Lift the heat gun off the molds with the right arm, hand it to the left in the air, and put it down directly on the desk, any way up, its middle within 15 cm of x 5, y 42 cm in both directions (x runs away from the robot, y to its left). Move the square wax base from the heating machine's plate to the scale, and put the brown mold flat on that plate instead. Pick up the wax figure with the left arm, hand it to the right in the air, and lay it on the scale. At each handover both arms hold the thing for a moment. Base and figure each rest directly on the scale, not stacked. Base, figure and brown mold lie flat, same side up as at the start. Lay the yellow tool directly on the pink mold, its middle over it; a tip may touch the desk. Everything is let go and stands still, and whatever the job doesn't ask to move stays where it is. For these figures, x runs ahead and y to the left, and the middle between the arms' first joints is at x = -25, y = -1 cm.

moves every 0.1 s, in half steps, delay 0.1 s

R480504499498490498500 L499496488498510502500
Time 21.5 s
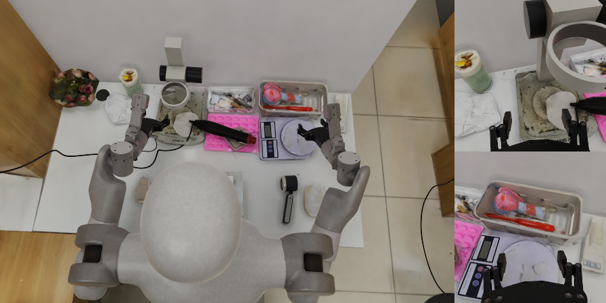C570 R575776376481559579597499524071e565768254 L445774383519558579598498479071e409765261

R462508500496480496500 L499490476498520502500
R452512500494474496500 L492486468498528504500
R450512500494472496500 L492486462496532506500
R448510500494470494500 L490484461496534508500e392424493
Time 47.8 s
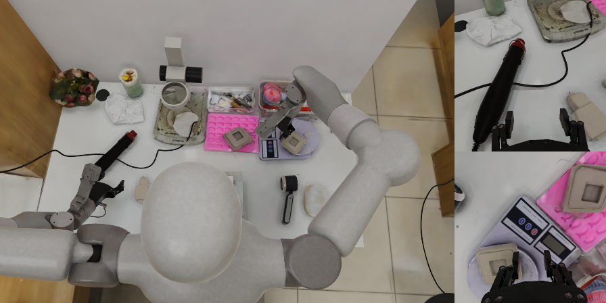C570 R546792373486598487431500572038e588691319 L411795331522563575595502470065e366683269

R436514497500512500508 L556510451502480494500
R438514497500510500500 L554510452504478494500
R438512497500512500500e469498519 L552512452506478496500
R440512495500510500500e469496517 L552514452502480494500
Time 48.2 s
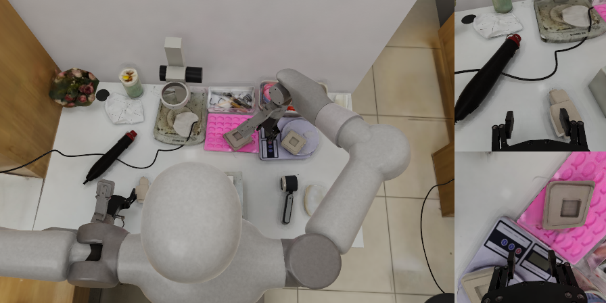C570 R533795373485598488439500579046e583692322 L421796323511558581599502485065e364697267

R464506496 L531510469500488496500
R470506497500504500500 L527506475500490498500
R470506497500508500500 L523506475502490500500
R468506497500506500500 L527506475502490496500
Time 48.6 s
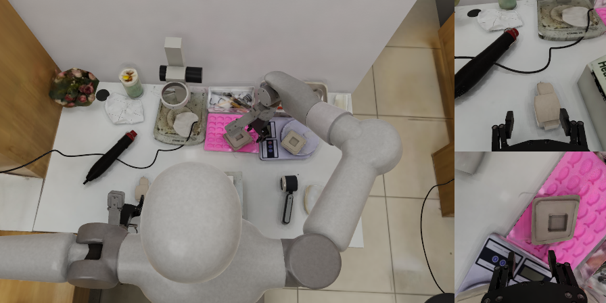C570 R527796373485598490444500583046e579692324 L428798318504556583600501494065e365709265

R472504497 L519508479500492498500
R476504497500502500500 L515506483500494500500
R482504497 L511504484500494500500
R484504497500502500500 L511506486
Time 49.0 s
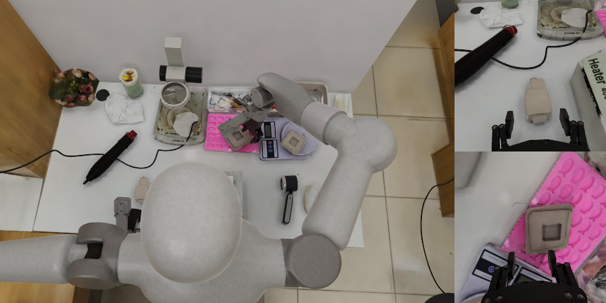C570 R523797373486598490445500584046e577692325 L431798315500555583600500499065e366717262

R484502497 L511506486500496500500
R484502497500502502500 L509504488e507520476
R484502497 L509504486500496500500e507516472
R488502497500502500500 L504502490
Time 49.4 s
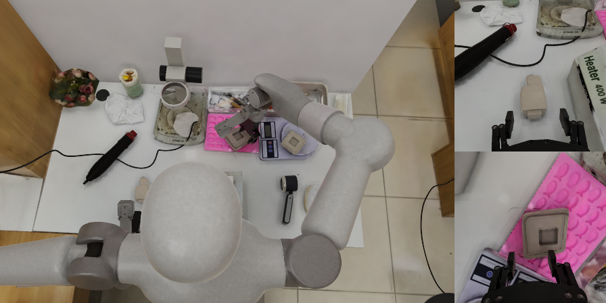C570 R521797373485598491447500585046e576693326 L433799313498554584600500502065e367720259

R490502498 L502502494
R494500498 L498500498
R494500498
R496500498
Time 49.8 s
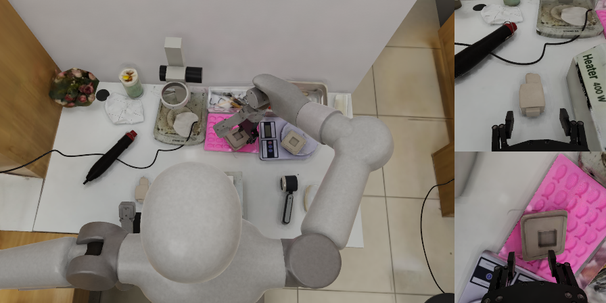C570 R520798373485598491448500585046e576693326 L433799313498555584600500503065e368722258

R496500498
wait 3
R496516498 L498520508500496500500
R494532496500498500500 L495538518500494500500
R496544494 L499546530502494498500
R500550496500498500500 L498546538
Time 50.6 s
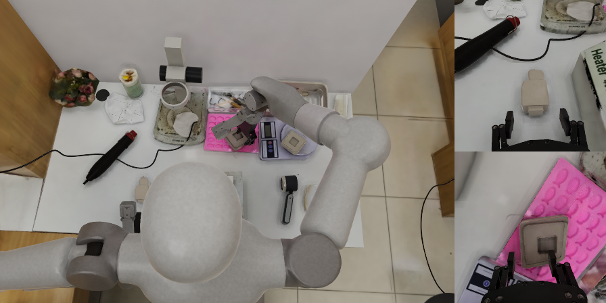C570 R519802373485598491447499585046e575696327 L432806315495555583600500506065e370725257

R502544496 L498534536e515526483
R504536496 L498522534e511518480
R502518500498500498460 L497514514498496500460
R504506500500500498460 L502504504498498500460
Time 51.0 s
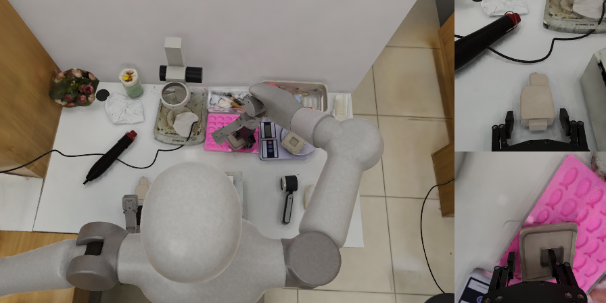C570 R519809372485598491446500584034e573699327 L431811321494554584600500507054e372729255

R502502500500500500467 L504500500500500498460
R504500500500500500473 L504500500500500498460
R504500502500500500473 L502500498500500500460
R504500502500500498473 L502500498500500500460
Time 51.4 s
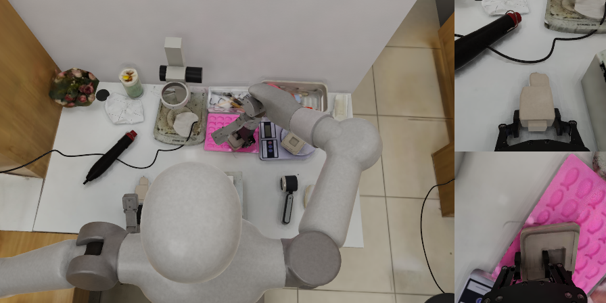C570 R519809372485598491446500584028e573699327 L431811321494555584600500507045e372729255

R504476500 L502478500
R502452500 L502456500
R500436506e522472491 L500444500
R500432506e523474489 L500442500
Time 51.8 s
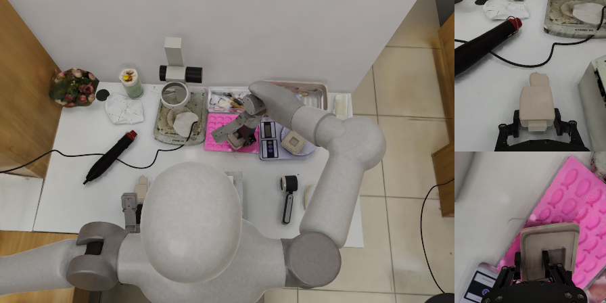C570 R519802372486599490446501584028e574696327 L431804321494555584600500507045e370726255

R500460504 L500464502
R500484504 L502488502e498492492
Le500498490
hold
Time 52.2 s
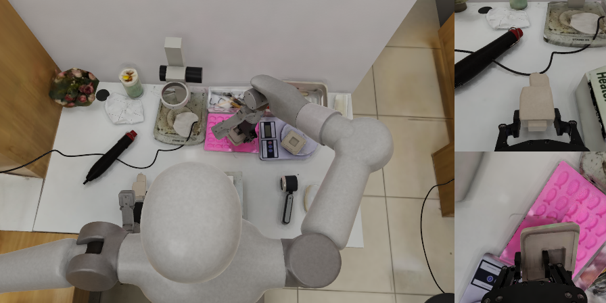C570 R519797372486599491446500584028e577694326 L431800321494555584600500507045e369723256

hold
hold
R494484492500502502490 L503490514500512500490
R489468481500506502490 L507484526500526500490
R483452471500510500490 L502476538502534502490
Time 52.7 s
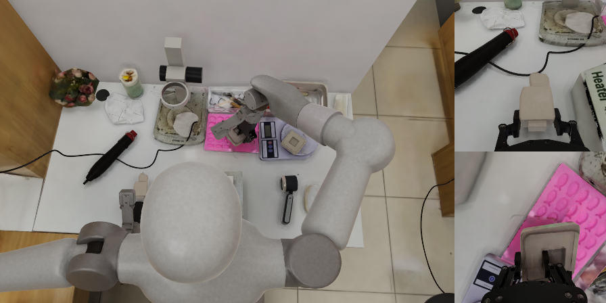C570 R518794370485598491448500586028e578692325 L433799323502555583600499498045e367718258

R482442465500510500490 L502474542502536502490
R487460479 L499482530502522502490
R489460479502506500490 L499482530502520502490
R486450467500510500490 L505482532500530500490
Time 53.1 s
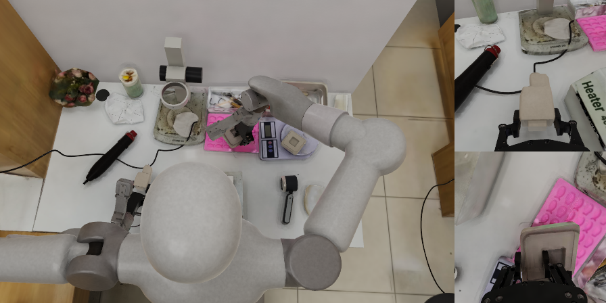C570 R516786364485599491454501589028e581687322 L434795329519556581597499478045e364705265

R483456475502506502490 L499480532502524500490
R485458473502508500490 L497482532502522502490
R480452461500512500490 L504480534502530502490
R481460471502506502490 L501482530504524502490
